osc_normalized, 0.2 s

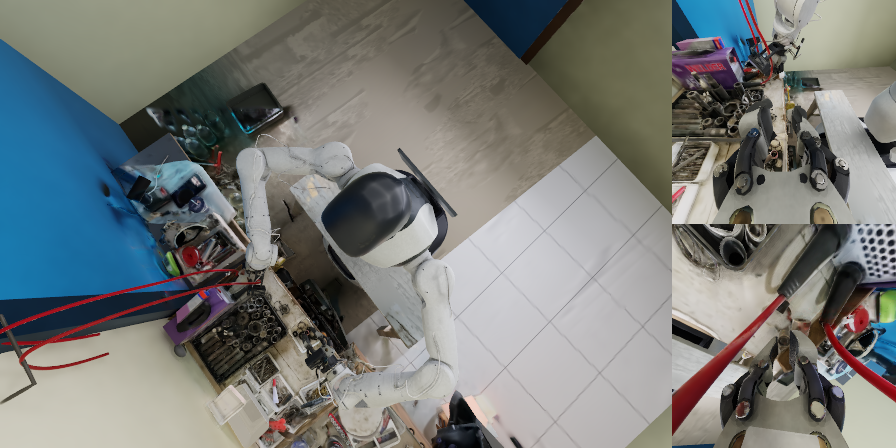R 493 -179 43, 43 -3 -90, 69 -64 34, 15. L 432 151 188, 1 -98 -17, -100 -1 0, 24. Camera 242 68 1453, -10 -13 -99, -79 61 0

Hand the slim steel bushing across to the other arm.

[-0.018, 0.008, -0.006, -0.149, -0.036, 0.170, 1.00, 0.000, 0.000, 0.000, 0.000, 0.000, 0.000, 0.62]
